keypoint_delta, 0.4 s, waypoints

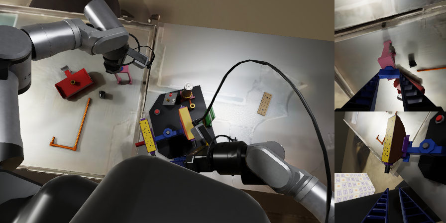R 23 806 44, -80 60 6, 57 72 40, 22. L -177 855 387, -4 100 2, -33 1 -94, 40. Camera 973, 0 97 25, 100 0 0

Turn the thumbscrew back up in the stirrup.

R500501498502503504497496501 L500501499528500538471500461
